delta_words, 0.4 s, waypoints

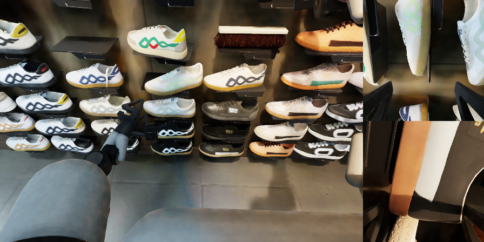R 369 96 596, -7 8 99, -28 -96 6, 88. L -141 449 478, 39 -1 92, 1 100 1, 72. Base. Camera 622, 0 73 68, 100 0 0

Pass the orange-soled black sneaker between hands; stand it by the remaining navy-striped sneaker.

R left 1 up 1 away 8 tipaway 0 open 1 L right 0 tipaway 0 open 1 B500500500
